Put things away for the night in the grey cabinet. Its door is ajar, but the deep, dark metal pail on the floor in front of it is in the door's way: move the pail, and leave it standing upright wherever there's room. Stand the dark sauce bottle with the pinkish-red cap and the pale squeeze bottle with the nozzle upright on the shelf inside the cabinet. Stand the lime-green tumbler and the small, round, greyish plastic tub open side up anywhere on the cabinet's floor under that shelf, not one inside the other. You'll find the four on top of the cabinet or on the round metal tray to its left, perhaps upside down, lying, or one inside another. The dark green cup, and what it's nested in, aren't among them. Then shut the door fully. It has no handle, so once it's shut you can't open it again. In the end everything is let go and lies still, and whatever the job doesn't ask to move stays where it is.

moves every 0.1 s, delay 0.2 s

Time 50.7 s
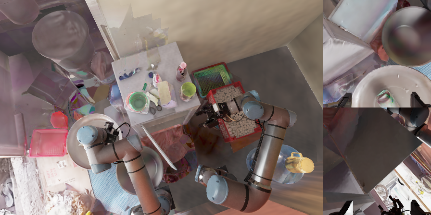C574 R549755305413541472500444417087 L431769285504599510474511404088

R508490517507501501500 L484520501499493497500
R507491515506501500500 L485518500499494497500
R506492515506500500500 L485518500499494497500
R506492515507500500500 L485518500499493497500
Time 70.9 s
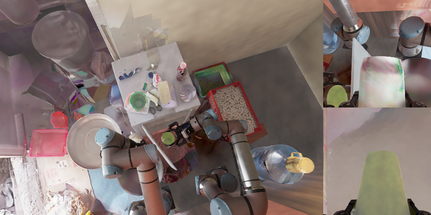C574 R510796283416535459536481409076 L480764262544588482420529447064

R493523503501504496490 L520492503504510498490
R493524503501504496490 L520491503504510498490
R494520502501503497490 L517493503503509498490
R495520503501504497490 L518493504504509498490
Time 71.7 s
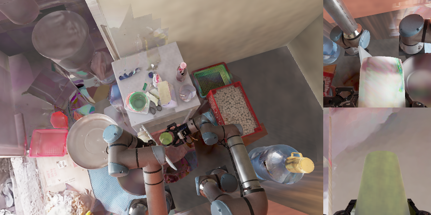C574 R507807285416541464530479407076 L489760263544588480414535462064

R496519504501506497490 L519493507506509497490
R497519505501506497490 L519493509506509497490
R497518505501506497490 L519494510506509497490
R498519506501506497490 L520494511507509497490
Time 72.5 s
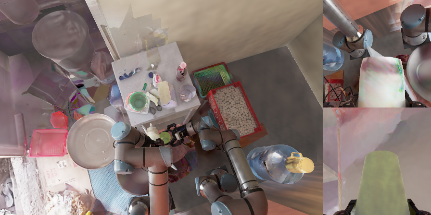C574 R506817287415545474519479404076 L498757268545587482411542480064

R498517505501506498490 L518495512507508497490
R498518505501506498490 L519495513508508497490
R498519505501507498490 L519495514508509497490
R498519505501507498490 L520495514508509497490
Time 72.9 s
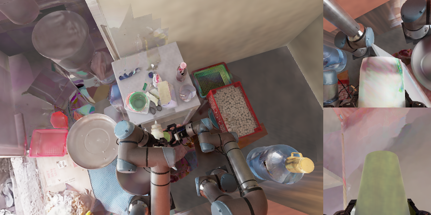C574 R505821289414547478513480403076 L502756270546587485411545489064

R499516505501506499490 L517496512507508497490
R499516505501506499490 L517496513508507497490
R499516505501506499490 L517496514508507497490
R499517505502506499490 L518496515509507497490
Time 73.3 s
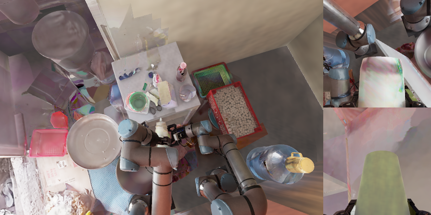C574 R505825290414548483508480402076 L507755274547587487412548498064

R499518505502506498490 L519496516509508496490
R499519505502506498490 L519496516509508496490
R499516504501506499490 L516496514508507497490
R499516504501506499490 L516496514508507497490
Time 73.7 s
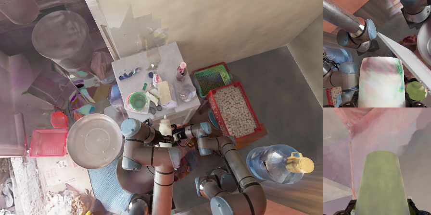C574 R505829291414549488503481402076 L510754277549587490413549505064

R499516504501506499490 L516496515509506497490
R499517505501506499490 L517496516510507497490
R500518505502506499490 L518496517510507497490
R500518505502506499490 L518495517511507497490
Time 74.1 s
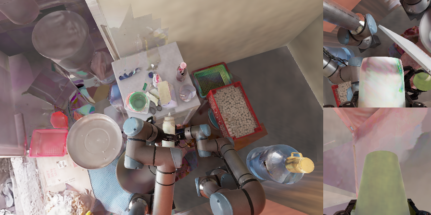C574 R504833292414550492498482402076 L514753280551586494415551514064

R500515504502505499490 L515496514508506497490
R500515504502506499490 L515496514509506497490
R499515505502506499490 L515495514509505497490
R499517506502507499490 L516495516510506497490
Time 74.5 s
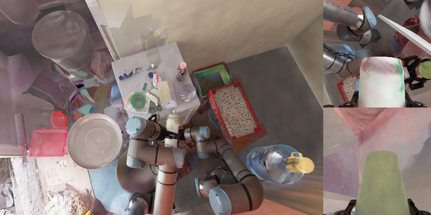C574 R504838293414551498493483402076 L518752284553585498418552524064

R499518506502507499490 L517495517511506496490
R500518506502507499490 L517495517511506496490
R500519507502507499490 L517494518512506496490
R500519507502507499490 L517494518512506496490
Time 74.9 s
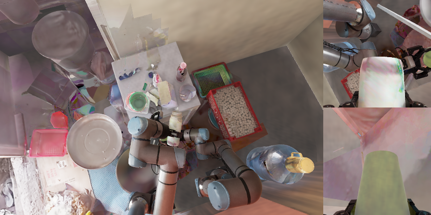C574 R504842295415552503487484402076 L522751288555583503420552532064

R500520508502508499490 L517494518513506497490
R500520508502508499490 L518494518513506497490
R500518507502508499490 L516494517512506497490
R500519507502508499490 L517494517512506496490
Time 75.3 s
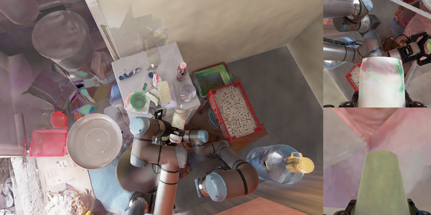C574 R504846296415553509481486403076 L526749292558581508424550541064

R500520508502508499490 L517494517513506496490
R500521509502509499490 L517494517513506496490
R500522509503509499490 L517494518514506496490
R500518508502508499490 L515494515512505497490
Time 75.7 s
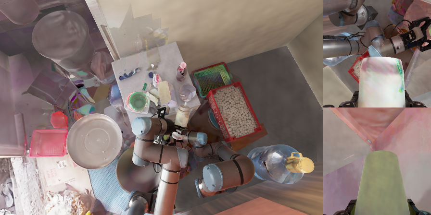C574 R504851298417553515475487404076 L530748297561578514427548549064

R501518508503509499490 L514494514512505497490
R501519508503509500490 L514494514512505497490
R501520508503510500490 L515494514512505496490
R501521509503510500490 L515494515513505496490
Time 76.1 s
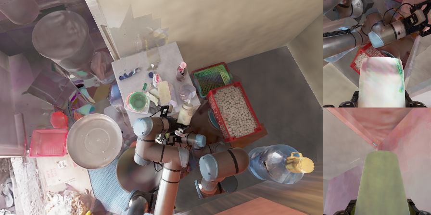C574 R504855300418554521469489406076 L533747300563575519431545557064

R500520508503509500490 L514495513512505496490
R500520508503510500490 L514495513512504497490
R500520508503510500490 L514495512512504497490
R500521509503511500490 L514495512512504497490
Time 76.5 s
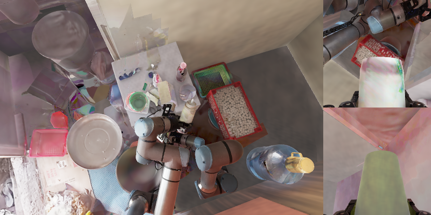C574 R504861302421553529460491409076 L537745304567570524435540564064

R500522509504511500490 L514495511512504496490
R501522509504511500490 L514495511513505496490
R500517507503509501490 L511497509510504497490
R501517507503509501490 L511497508510504497490
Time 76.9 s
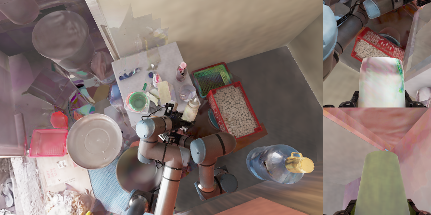C574 R504867304424553537452493412076 L540744307570566529438535570064

R500517507503509501490 L511497508510504497490
R500519507504510501490 L512496509510504497490
R500520508504511501490 L513496509511504496490
R500521508505511502490 L514496510511504496490
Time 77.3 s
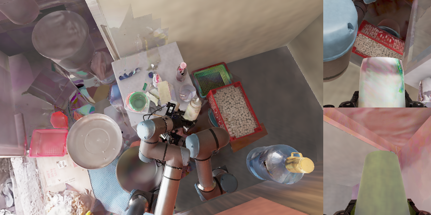C574 R504871306427552544446495416076 L542743309572561532441530575064

R501517506504509501490 L511498508509503497490
R500517507504509502490 L512497508510503497490
R499517508504509502490 L512497509510503497490
R497518510504510502490 L513497509511504496490
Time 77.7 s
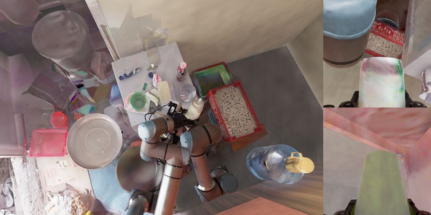C574 R504876308430550551439497420076 L545742311575556535444525579064

R496519511504510502490 L514497510512504496490
R496518511504510502490 L513497509512504496490
R493515513503508502490 L512497509511504496490
R490511514503505502490 L511497508510503496490
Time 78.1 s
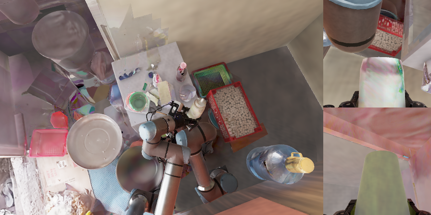C574 R504880310434548558434499425076 L548741312577551538447520582064

R488508516502504501490 L510497507509503496490
R486506517502502501490 L510498507509503496490
R485506518 L510498506509503496490
R484507518501502500490 L510498506509503497490
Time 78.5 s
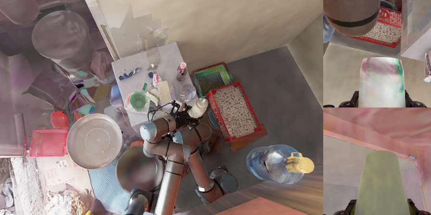C574 R502884313437545563429500430076 L551739315580544540450513586064

R485506516 L509498506508503497490
R485505516 L508499506507502497490
R484504516 L508499505506502497490
R484504517 L507499505506502498490
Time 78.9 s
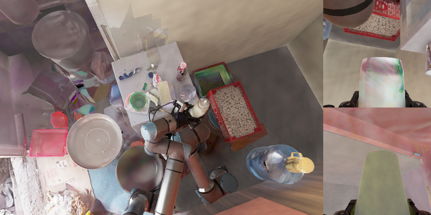C574 R498885317438544565428500431076 L553738316583538542452508587064

R483503518 L507499504506502498490
R484503518 L507499504505502498490
R484502517 L506500504505502498490
R485502515 L506500504504502498490
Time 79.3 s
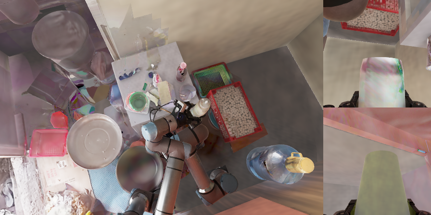C574 R495887321438544565428500431076 L554738317584534542453505588064

R487501514 L505500504504502498490
R488501513 L505500503504501498490
R489501511 L504501503
R490502510 L503501502
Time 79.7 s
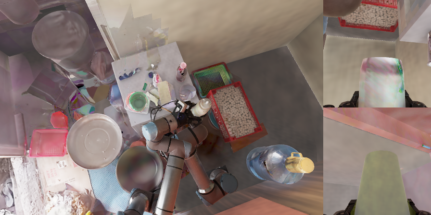C574 R491887325438544565428500431076 L555737317585531542455501589064

R491502509 L502502502
R492503508 L501502502
R493504507 L501502501
R494503506 L501502501
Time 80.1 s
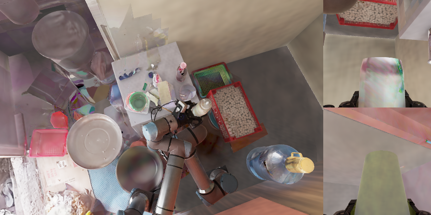C574 R489888327438544565428500431076 L556737318586529543455500589064

R495503506
R495503505
R496502505
R497502504
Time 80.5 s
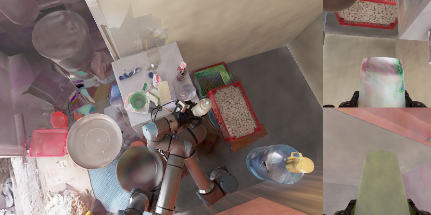C574 R487888329438544565428500431076 L556738318586529543455500589064

R498502503
R499503502
R499504501
R499504501
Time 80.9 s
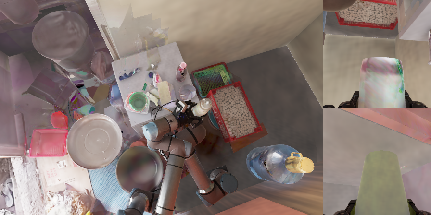C574 R487889330438544565428500431076 L556738318586529543455500589064

R499504500
R499504500
R500503500
R500503500
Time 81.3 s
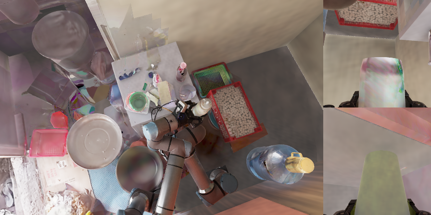C574 R486890330438544565428500431076 L556738318586529543455500589064

R500503500
R500503501
R500503501
R500502501
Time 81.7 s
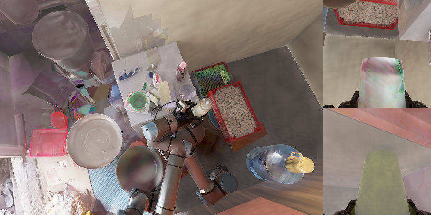C574 R486891330438545565428500431076 L556738318586529543455500589064

hold
hold
R500500500500500501514
R500499500500500501511
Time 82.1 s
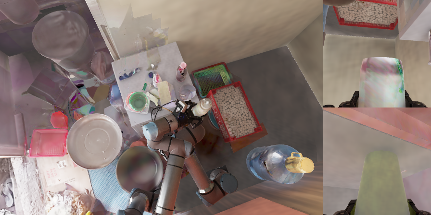C574 R486892330438545565428500431076 L556738318586529543455500589064

R500499500500500501511
R500499501500500500511
R500500501500500500511
hold
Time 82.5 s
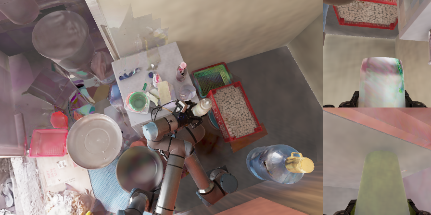C574 R486892330438544565428500431082 L556738318586529543455500589064

hold
hold
hold
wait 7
R504497496
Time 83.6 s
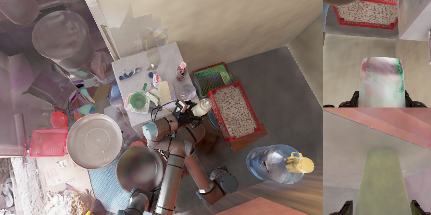C574 R486892330438544565428500431087 L556738318586529543455500589064

R508494492
R511491488
R514488486
R515487485
R513489486
R513489486
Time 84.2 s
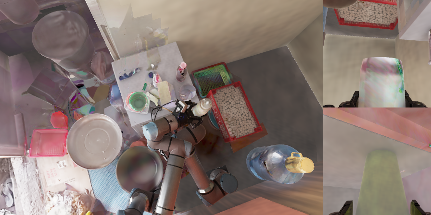C574 R488891328438545565428500431087 L556738318586529543455500589064

R514488486
R515488486500499500500
R516487486
R516487485499498500500
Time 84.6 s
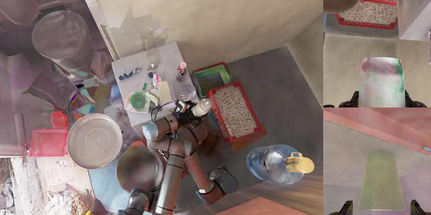C574 R491889325438545565428500431087 L556738318586529543455500589064

R516487485
R516487485
R513489488
R513489489499498501500
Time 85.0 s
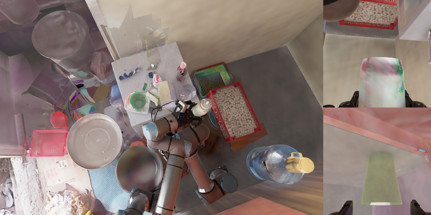C574 R495886321438545564428500430087 L556738318586529543455500589064

R514488490498497501500
R515487490497495501500
R517486489496494500500
R517485489496494500500
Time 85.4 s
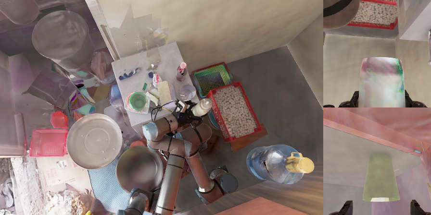C574 R499884318436546562430498429087 L556738318586529543455500589064

R518486488495494500500
R515489490496495500500
R515488491496495500500
R515488491495494500500
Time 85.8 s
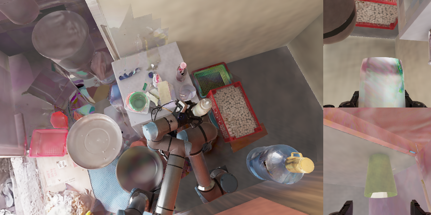C574 R503880316433548558433496426087 L556738318586529543455500589064

R516487491495493500500
R517486491494492500500
R518485491494492500500
R518485491494492500500
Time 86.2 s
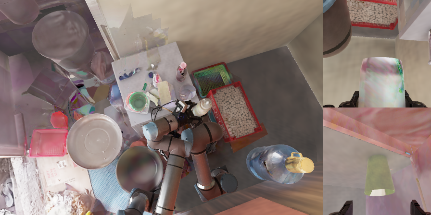C574 R506877314431550552437493423087 L556738318586529543455500589064

R518484491494492501500
R517484491494492501500
R517483491494492501500
R517483491494492501500
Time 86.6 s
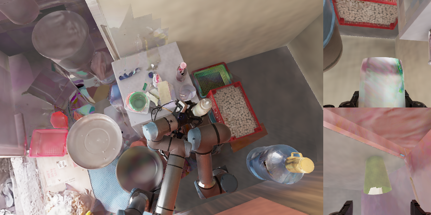C574 R511874312428552545442489419087 L556738318586529543455500589064

R517483491494493501500
R514486492495494501500
R513486492495494501500
R513485492495494501500
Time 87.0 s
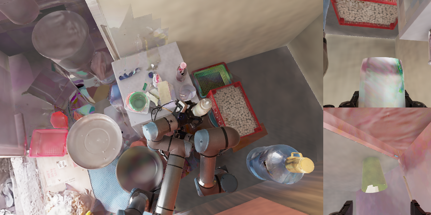C574 R515870310425554538447485416087 L556738318586529543455500589064

R514484492495494502500
R515483492495494502500
R512486493496495502500
R512485493496495502500
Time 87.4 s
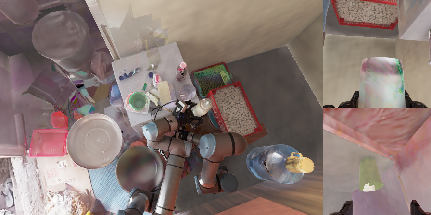C574 R517867308423555532451482415087 L556738318586529543455500589064

R512485492496495502500
R513484492495495502500
R512485493496496502500
R512485492496496503500
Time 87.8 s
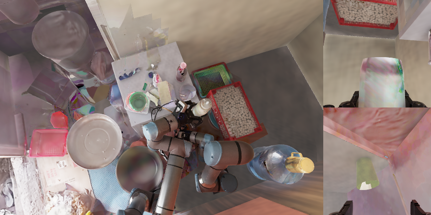C574 R521863306420554526456477413087 L556738318586529543455500589064

R513484492496495503500
R513483492496495503500
R511486493497496503500
R511486494497496503500
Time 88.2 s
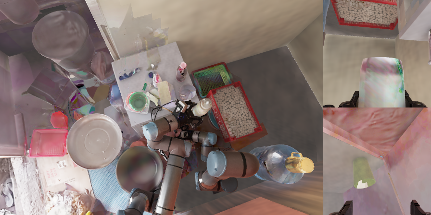C574 R523860305419554522459474413087 L556738318586529543455500589064

R512485494497496503500
R512484495497496503500
R514483495497495504500
R515482496497495504500
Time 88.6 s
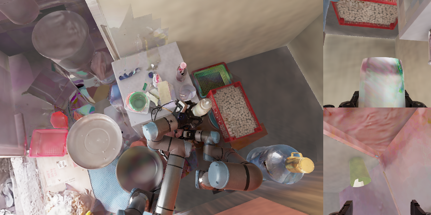C574 R527856303416552517464470412087 L556738318586529543455500589064

R515481496497495504500
R515480497497495504500
R515480498498496504500
R515479498498496504500
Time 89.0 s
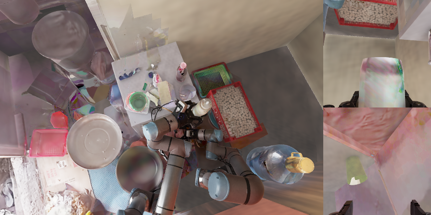C574 R530853302415551512468467411087 L556738318586529543455500589064

R513482499498497504500
R512482500499496504500
R512481500499496504500
R512480501499496503500
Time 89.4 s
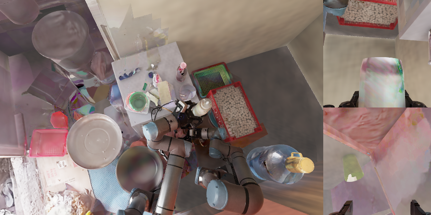C574 R534848301412548508472464411087 L556738318586529543455500589064

R513479501499496503500
R511483501499497503500
R511482501499497503500
R511482501500497503500
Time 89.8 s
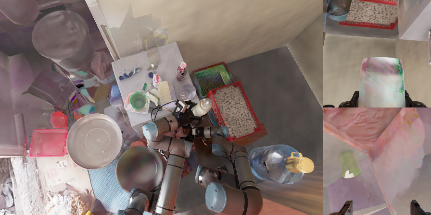C574 R536843301411545504477462410087 L556738318586529543455500589064

R511480501500497503500
R512479501500497503500
R512478501500497503500
R511480501500497503500
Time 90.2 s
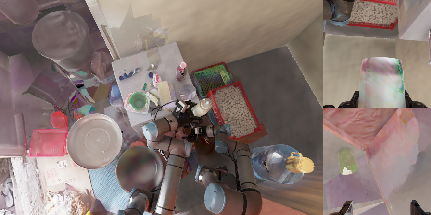C574 R539839301410543502480461410087 L556738318586529543455500589064

R510480502500497503500
R510479502500497502500
R510478502501497502500
R511478501501497502500
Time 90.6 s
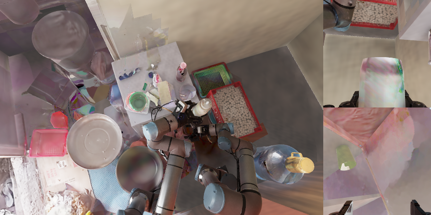C574 R542834302409541499483461410087 L556738318586529543455500589064

R511477501501497503500
R511477501501497503500
R511477501501497503500
R508482501500498502500
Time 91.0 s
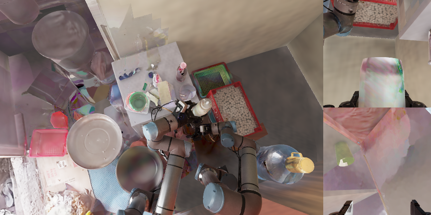C574 R544830302408539498486461409087 L556738318586529543455500589064

R508482501501498502500
R508482501
R509480501501498502500
R509478502501497502500
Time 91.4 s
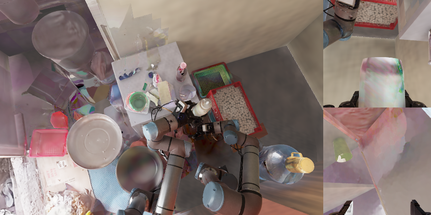C574 R546824302407537496489461408087 L556738318586529543455500589064

R510477502501497502500
R510477502501497502500
R510477502501497502500
R510478501501497502500
